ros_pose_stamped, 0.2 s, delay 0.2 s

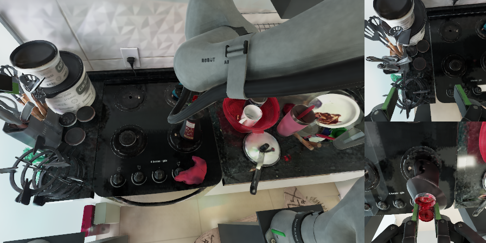R 416 -117 262, -10 0 -99, -5 -100 0, 27. L 352 333 469, 49 0 -87, -3 -100 -1, 91. Camera 75 -15 790, 47 -9 -88, -10 -99 5
right_pose: {position: {x: 0.4164, y: -0.1165, z: 0.2616}, orientation: {x: 0.998, y: -0.025, z: -0.050, w: 0.000}}
right_gripper: {position: 0.0267}
left_pose: {position: {x: 0.3516, y: 0.3326, z: 0.4686}, orientation: {x: -0.968, y: 0.018, z: -0.251, w: 0.003}}
left_gripper: {position: 0.0908}

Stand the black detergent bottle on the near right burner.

right_pose: {position: {x: 0.4155, y: -0.1164, z: 0.2606}, orientation: {x: 0.998, y: -0.025, z: -0.050, w: 0.001}}
right_gripper: {position: 0.0558}
